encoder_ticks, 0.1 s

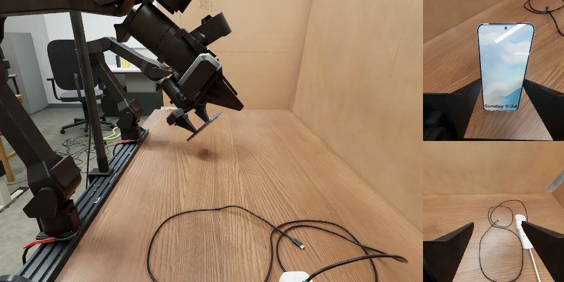R joints 1 69 73 -43 0 1, 351 -240 302, 77 2 -64, 1 -100 -1, 86. L joints -8 59 29 -19 10 24, 278 178 110, 62 -27 -74, -54 -83 -14, 72. Camera 315 -670 397, 0 93 -38, 100 0 0
2062,2834,2881,1553,2049,2056,86,1953,2719,2383,1835,2167,2320,72

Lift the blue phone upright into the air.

2062,2834,2881,1553,2049,2056,86,1903,2634,2323,1921,2193,2293,31
